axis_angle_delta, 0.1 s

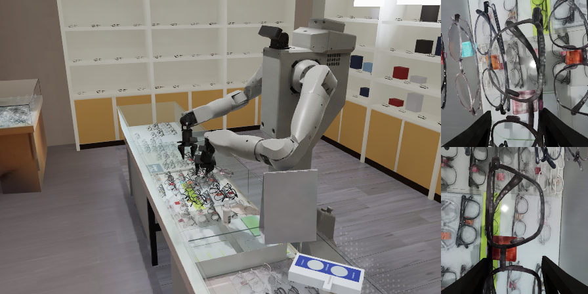R 482 -283 68, 9 41 -91, 99 7 13, 51. L 481 -32 76, 16 -34 -93, -98 9 -20, 47. Camera 990 1709 877, -31 -89 -34, -94 33 0

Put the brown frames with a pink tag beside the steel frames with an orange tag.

right position: -0.1 0.3 0.0; rotation: 0.81 -0.11 0.57 0.3; gripper: 4.8
left position: -0.4 -2.4 0.0; rotation: -0.09 -0.51 0.85 4.0; gripper: 4.3
